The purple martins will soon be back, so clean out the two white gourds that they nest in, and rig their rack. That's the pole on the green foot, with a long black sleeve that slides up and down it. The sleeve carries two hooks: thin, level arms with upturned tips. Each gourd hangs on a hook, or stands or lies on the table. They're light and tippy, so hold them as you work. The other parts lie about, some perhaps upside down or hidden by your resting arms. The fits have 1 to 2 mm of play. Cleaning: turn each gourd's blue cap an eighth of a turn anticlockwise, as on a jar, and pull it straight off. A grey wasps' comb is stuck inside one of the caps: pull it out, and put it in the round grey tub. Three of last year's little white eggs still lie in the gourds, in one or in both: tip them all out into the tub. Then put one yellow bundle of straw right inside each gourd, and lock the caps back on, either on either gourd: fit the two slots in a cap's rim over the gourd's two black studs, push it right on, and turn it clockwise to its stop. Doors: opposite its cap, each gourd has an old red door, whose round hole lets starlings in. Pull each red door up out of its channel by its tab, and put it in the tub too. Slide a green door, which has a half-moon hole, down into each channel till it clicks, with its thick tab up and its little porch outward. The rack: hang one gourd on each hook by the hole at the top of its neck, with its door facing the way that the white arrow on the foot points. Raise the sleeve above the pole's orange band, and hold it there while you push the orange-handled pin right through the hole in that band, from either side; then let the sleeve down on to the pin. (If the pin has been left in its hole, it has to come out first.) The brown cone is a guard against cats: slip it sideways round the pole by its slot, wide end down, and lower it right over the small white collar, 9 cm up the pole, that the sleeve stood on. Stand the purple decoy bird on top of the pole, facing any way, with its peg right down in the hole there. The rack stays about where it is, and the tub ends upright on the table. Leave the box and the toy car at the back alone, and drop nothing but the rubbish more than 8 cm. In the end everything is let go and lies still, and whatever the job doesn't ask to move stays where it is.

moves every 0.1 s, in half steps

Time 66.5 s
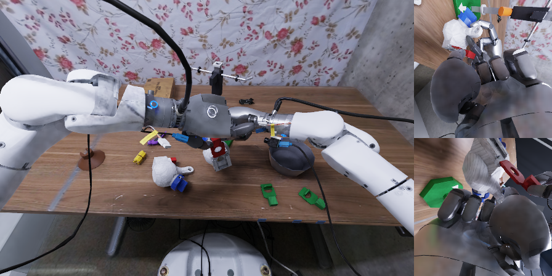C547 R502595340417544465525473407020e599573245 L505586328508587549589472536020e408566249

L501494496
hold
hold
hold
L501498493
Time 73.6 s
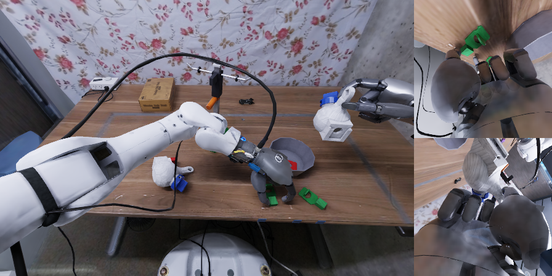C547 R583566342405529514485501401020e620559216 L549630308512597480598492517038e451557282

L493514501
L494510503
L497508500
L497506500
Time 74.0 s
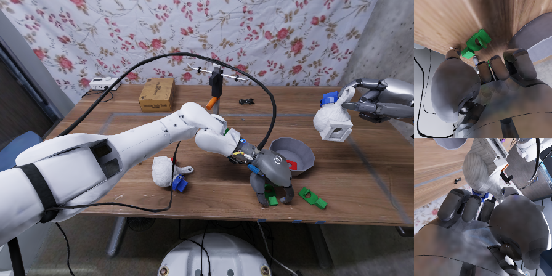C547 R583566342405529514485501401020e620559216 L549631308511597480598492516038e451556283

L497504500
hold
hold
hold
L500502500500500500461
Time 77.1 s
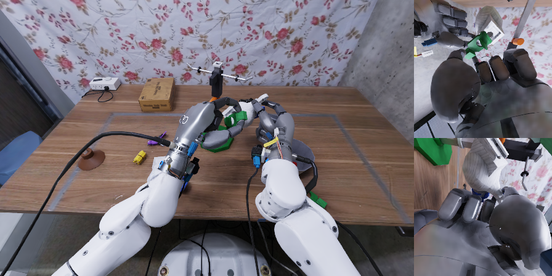C547 R535579358445487583431450447020e568585210 L519572337586525544471455584019e427581219

R466516506497500506490 L476436533491456455490
R487502502 L492456534494466463490
R501496501 L514488534496482479490
L530514535498494490490
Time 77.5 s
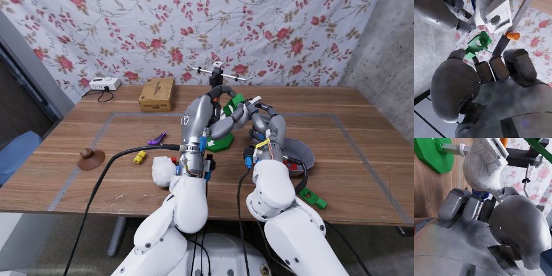C547 R532581359445487583433449447020e566586211 L519567344580511559447466578019e442584215

L524516529
L514506522
Re490500493 L506496511
Re490500493 L500494506
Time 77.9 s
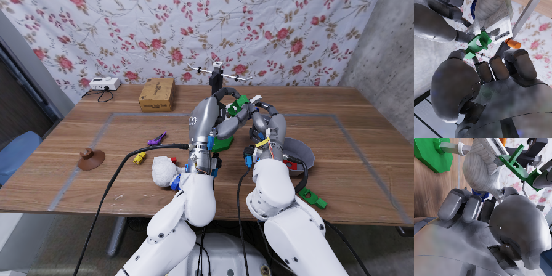C547 R532580359445486583432449447020e565586211 L522570347580511559447466578019e445585219

L499492501
L497492500
L496492501
L499494501
L499494501
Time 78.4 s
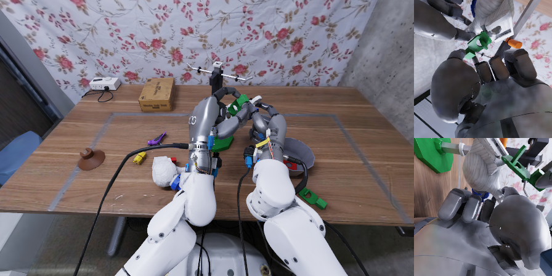C547 R532581359445487583432449447020e564586210 L522569347580510560446466577019e446585219

L499496501
hold
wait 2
L501500504499500501490
L504502510499500504490
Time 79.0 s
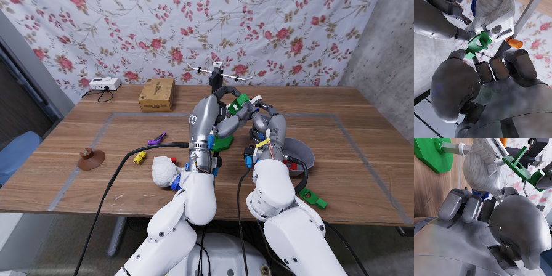C547 R532581359445487583432449447020e564586210 L522569348580511559447466578019e446585220

L504502510
L503506508
L503516508497500503490
L503514506
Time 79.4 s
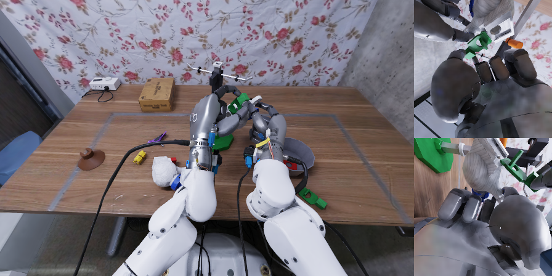C547 R532581359445487583432449447020e564586210 L523569349579512560447466578019e446585221

L499512504497498506490
L496516504496496510490
L499512501496498507490
L499514501494496509490
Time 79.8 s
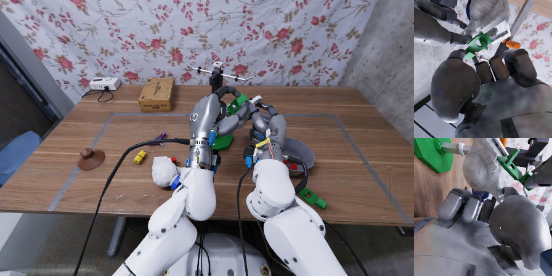C547 R532581359445487583432449447020e564586210 L522571350578517561447465577019e446585220

L497518503493494513490
L499514501494496511490
L496514501496496507490
L493516501496496507490
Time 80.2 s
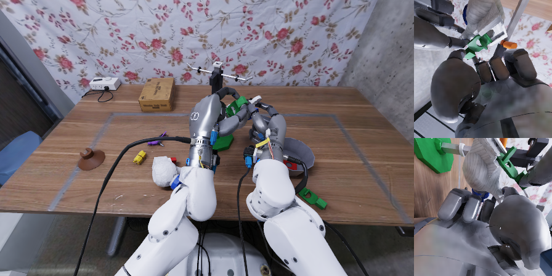C547 R532581359445487583432449447020e564586210 L522573351575524562447464577019e446585219

L493518501496496507490
L490516502496498504490
L490516502497498503490
L492516500
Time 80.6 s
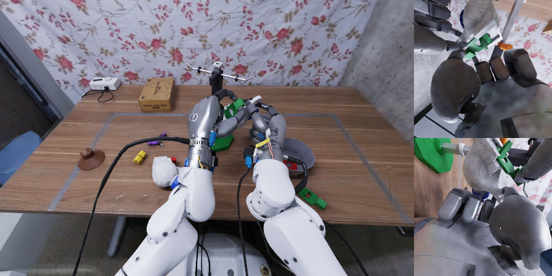C547 R532581359445487583432449447020e564586210 L521575351573526563447464577019e446585219

L490516502499498504490
L489520500
L490518502
L487520502
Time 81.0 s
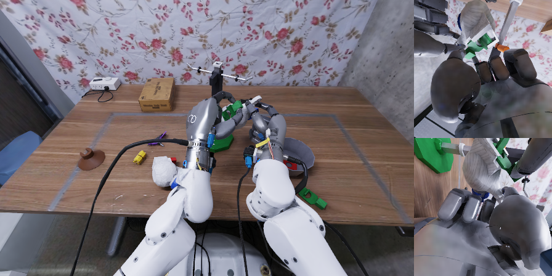C547 R532581359445487583432449447020e564586210 L520577351573527563447463577019e445585218

L487518502
L489518503497498503490
L493514501
L494510500
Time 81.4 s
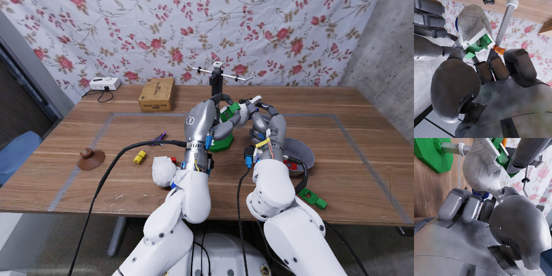C547 R532580359445487583432449447020e564586210 L519578351572528563447463577019e444585218

L497506500
L497506500
L497506500
L499506499
L497504500
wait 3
L500502500500500500522
L500502500500500500522
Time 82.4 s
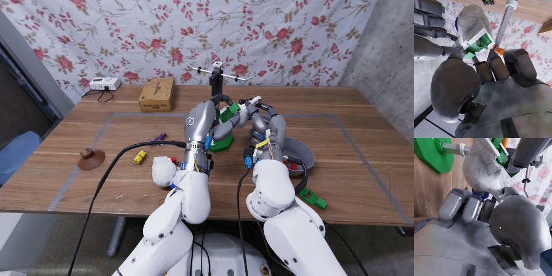C547 R532581359445487583432449447020e564586210 L518579351572529563447463577026e444585218

L500502500500500500516
hold
L504498499
L504498499
L504498499
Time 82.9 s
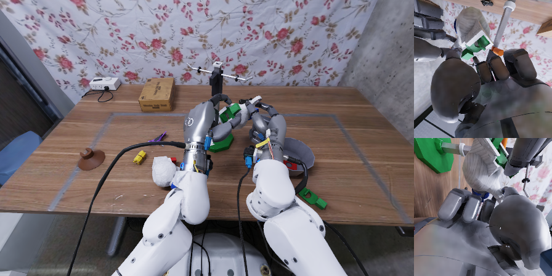C547 R532581359445487583432449447020e564586210 L518580351572529563447463577035e444585218

L501496499
L500496497
L490492490
L483490483
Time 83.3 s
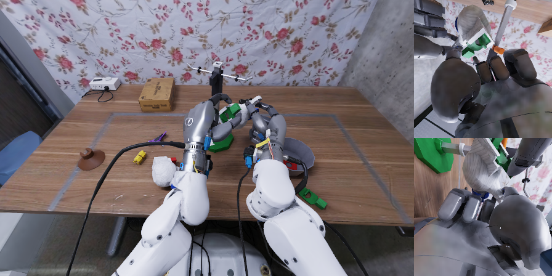C547 R532581359445487583432449447020e565586210 L517578350572529563447463577035e443585217

L466488475501498504500
L453488468501498507500
R507484499496484476490 L413486474512488531500
R514470497492470451490 L382488480522478555500
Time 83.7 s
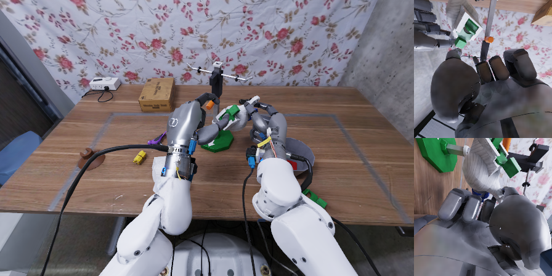C547 R532580358438496579431454443020e570585211 L505575346564534569449451571035e435583210

R530450498495464436490 L365484486526472565500
R527444498495460431490 L367486484526474568500
R527440498494458429490 L370486484526474568500
R530434501495458428490 L368486486526474568500
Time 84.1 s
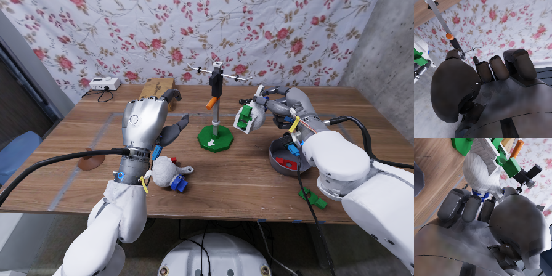C547 R536573357425533557436481426020e597577220 L479571343530542586469419550035e420577204

R528436503496458429490 L370486484526474568500e421452478
R527436504496460429490 L368486486526474568500e425448480
R510454513498472448490 L405490488519482552500
R493466521502482466490 L436498491512488534500
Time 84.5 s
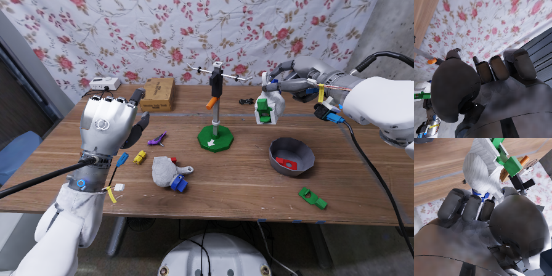C547 R538564358433564538452501413020e617560236 L458568341501533594497406533035e409569201

R479488516501490484490 L469502495504494516500
R483498514500498494490 L487502499
R492502509
R497502506
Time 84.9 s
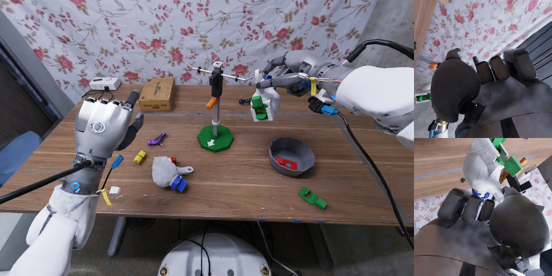C547 R535563359435567536454503411020e618557242 L455569341498532595501405532035e408568200

R503502506
R503504503
R503502503
R503502503
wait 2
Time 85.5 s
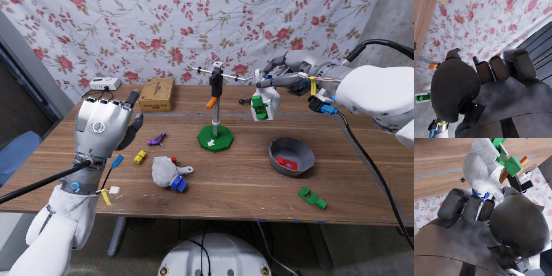C547 R536563360435567536454503411020e618557242 L455569341498532595501405532035e407568200

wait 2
R497506503
R494510506497498503490
R493510504
R493508504
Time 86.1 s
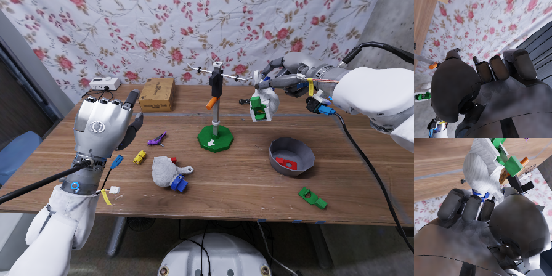C547 R535565361434567535454501411020e617558243 L455568341498532595501405532035e407568200

R490508504499498501490
R490506504
R490506504
R487506504
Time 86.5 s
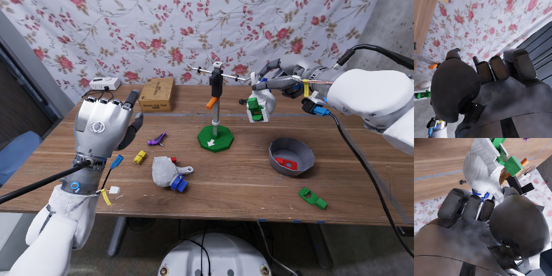C547 R533567362434566534455501411020e616559244 L455568341498532595501405532035e407568200

R490506504
R492506506
R489506506
R490506504
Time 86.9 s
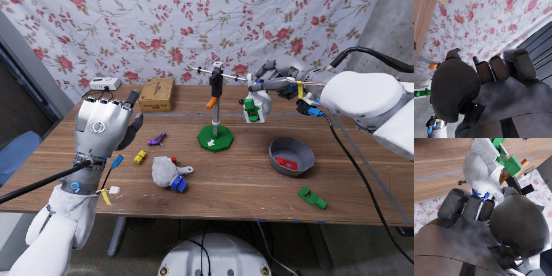C547 R531568363433566534455501411020e615560245 L455568341498532595501405532035e407568200

R490506504501500504490
R489506506503500508490
R492510503501500507490
R493512501503500508490
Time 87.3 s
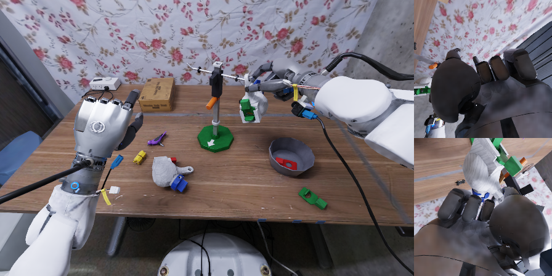C547 R529569364431563535455501411020e613562244 L455568341498532595501405532035e407568200

R492510503506500511490
R494510500503500508490
R494510503504500513490
R492504506509502520490
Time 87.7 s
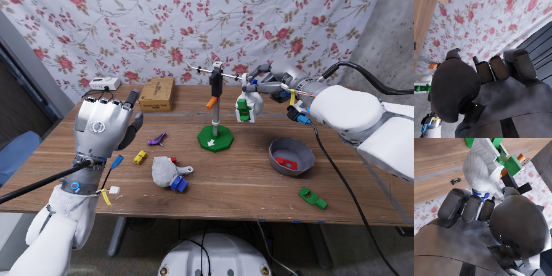C547 R527569365426555538455502411020e612565241 L455568341498532595501405532035e407568200

R496512501503502514490
R494514500503500514490
R490504504510500521490
R494510503504500516490
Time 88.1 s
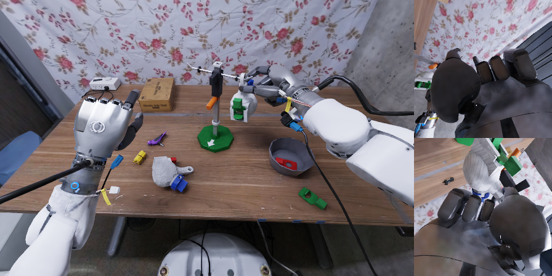C547 R525570366420544541455501411020e608569236 L455568341498532595501405532035e407568200

R496514501503500514490
R490504504509500517490
R494510503504502513490
R497512500
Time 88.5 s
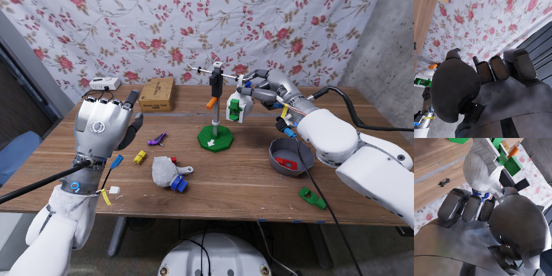C547 R524571366417535543455501411020e606572234 L455568341498532595501405532035e407568200

R499504499
hold
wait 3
R501502499499500499521
R501502499499500499521
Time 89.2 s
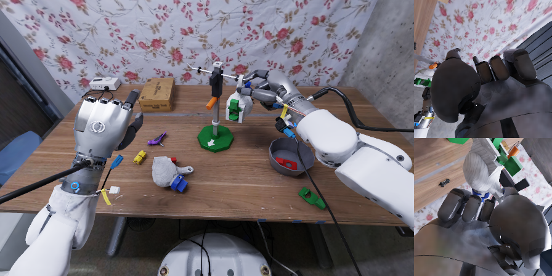C547 R524571366417535543454500411027e605572234 L455568341498532595501405532035e407568200

R500502500500500500515
hold
hold
hold
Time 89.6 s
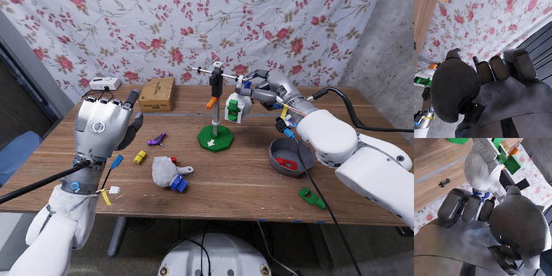C547 R524571366417535543455500411035e605572234 L455568341498532595501405532035e407568200

hold
R501500499
R504500499499500499500
R510498496497500494500
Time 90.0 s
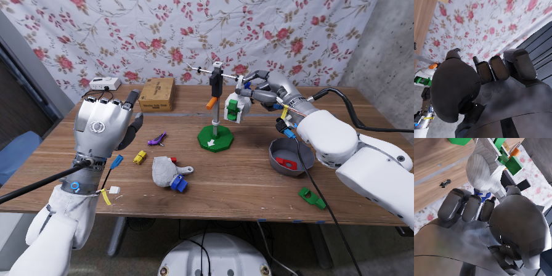C547 R525572366417536542454500411035e606571234 L455568341498532595501405532035e407568200

R513492493497500492500
R524490487494498483500
R534492483491498477500
R545478477494500475500
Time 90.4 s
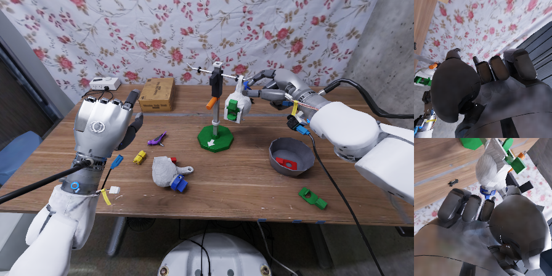C547 R530571363422549540454500411035e612567233 L455568341498532595501405532035e407568200

R548468471497500475500
R549436461514500483500
R552408453530500490500
R543416447532500493500
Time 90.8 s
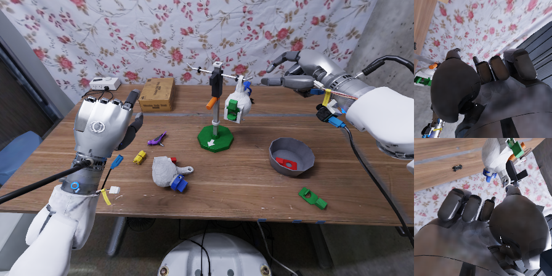C547 R540556357428551547455517412035e620559226 L455568341498532595501405532035e407568200

R535438447527498493500
R505478449518494496500
R484508453514490497500
R451552455504484499500
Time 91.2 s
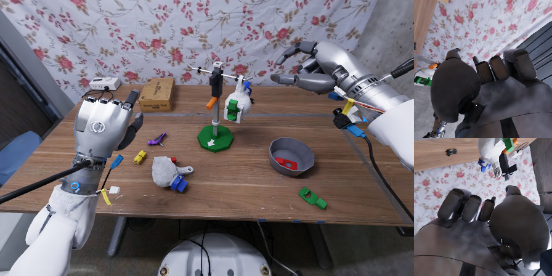C547 R539551347426545550460530414035e622556216 L455568341498532595501405532035e407568200

R435580461497482497500
R420596461493482499500
R416592463494480500500
R413592463494480500500
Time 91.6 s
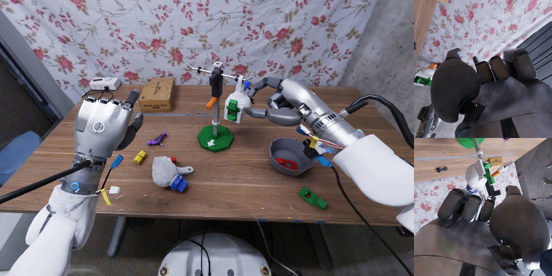C547 R524569339421548538472528408035e620559217 L455568341498532595501405532035e407568200

R416590466496480499500
R415588467496480499500
R416588468496480499500
R413588468496480501500
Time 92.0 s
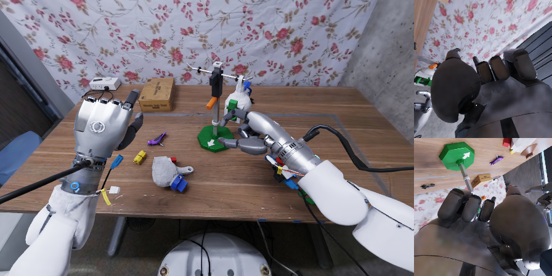C547 R508587332417550526486526404035e614566221 L455568341498532595501405532035e407568200

R413588468496480501500
R413588468494480500500
R413586468496480499500
R428580485493476490500
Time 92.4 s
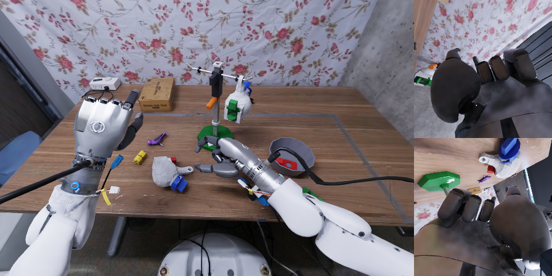C547 R491605325415552511500521402035e606572227 L455568341498532595501405532035e407568200

R442576502491472483500
R476556547488466466500
R501546576484458453500
R505524581493468462500
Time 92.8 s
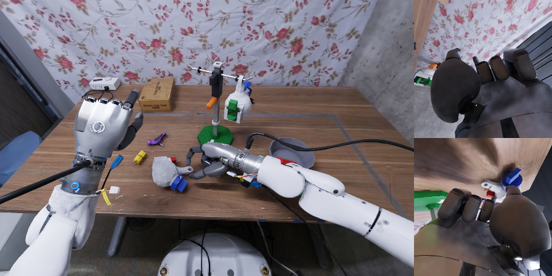C547 R487620330431570484528506404035e601572244 L455568341498532595501405532035e407568200

R492518565500480475500
R480520523498490487500
R482516507
R490508502
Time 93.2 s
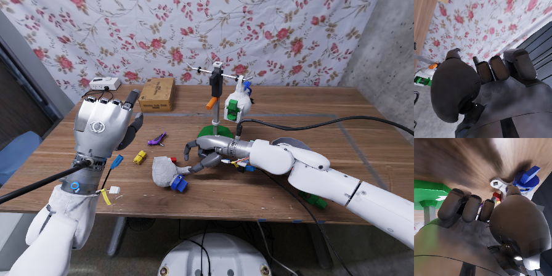C547 R484624335438576479535502406035e597571254 L455568341498532595501405532035e407568200

R497504500
hold
hold
R489508497500498500495
R477518495499496501495
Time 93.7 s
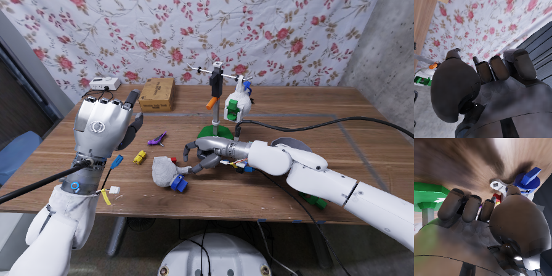C547 R483625335438575478535502406034e596571254 L455568341498532595501405532035e407568200

R474522492
R479520493
R484514496
R487512496
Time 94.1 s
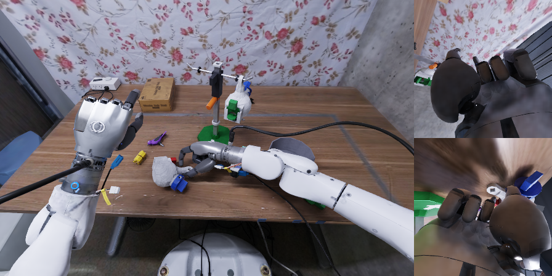C547 R480629333438575477536501407033e592572255 L455568341498532595501405532035e407568200

R491508497
R494506497
R496502499
hold
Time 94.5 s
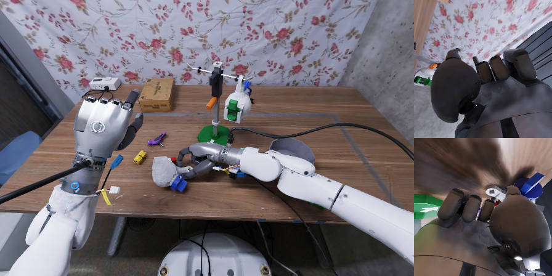C547 R479630333438575477536501407033e592573255 L455568341498532595501405532035e407568200

hold
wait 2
R500500500500500500468
R500500500500500500468
R500500500500500500482
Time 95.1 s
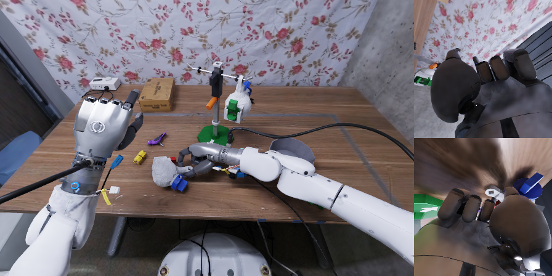C547 R479630333438575477536502407022e592573255 L455568341498532595501405532035e407568200

R500500500500500500482
R500500500500500500482
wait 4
R500494500496502501490 L500500500500500500496
R500486500490504502490
R497470500480510506490
R496454501473516507490
